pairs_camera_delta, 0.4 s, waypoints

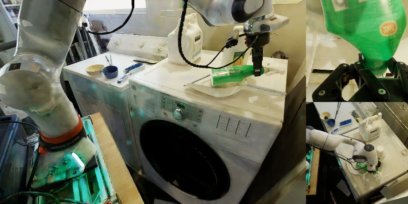R 442 -132 627, 34 80 50, 46 -60 65, 47. Camera 441, -7 -82 -57

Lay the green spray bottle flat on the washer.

position x=-44 y=-47 z=-30 rotation rx=-3.8 ry=+3.7 rz=-9.2 grip=-39
